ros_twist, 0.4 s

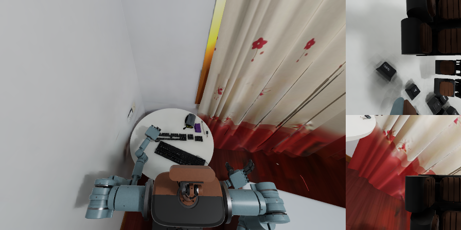R 276 -411 142, 78 1 -62, -4 100 -2, 144, tips -79 -43 124, -125 -203 92, -100 -217 87, -14 -82 62, 6 -92 53. L 579 236 38, 14 29 -95, 99 -8 12, 42, tips -73 76 106, -77 127 113, -55 141 112, -12 82 61, 8 92 54. Camera -103 67 1176, 64 1 -77, 3 -100 1

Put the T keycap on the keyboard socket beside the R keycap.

right_twist: {linear: {x: 0.000, y: 0.000, z: 0.000}, angular: {x: 0.00, y: 0.00, z: 0.00}}
right_gripper: {position: 0.144}
right_thumb: {thumb_x: 0.000, thumb_y: 0.000, thumb_z: 0.000}
right_index: {index_x: 0.000, index_y: 0.000, index_z: 0.000}
right_middle: {middle_x: 0.000, middle_y: 0.000, middle_z: 0.000}
right_ring: {ring_x: 0.000, ring_y: 0.000, ring_z: 0.000}
right_little: {little_x: 0.000, little_y: 0.000, little_z: 0.000}
left_twist: {linear: {x: 0.014, y: 0.022, z: -0.021}, angular: {x: 0.00, y: 0.01, z: 0.07}}
left_gripper: {position: 0.029}
left_thumb: {thumb_x: 0.002, thumb_y: 0.010, thumb_z: -0.009}
left_index: {index_x: 0.013, index_y: -0.031, index_z: -0.012}
left_middle: {middle_x: 0.013, middle_y: -0.033, middle_z: -0.009}
left_ring: {ring_x: 0.000, ring_y: 0.000, ring_z: 0.000}
left_little: {little_x: 0.000, little_y: 0.000, little_z: 0.000}
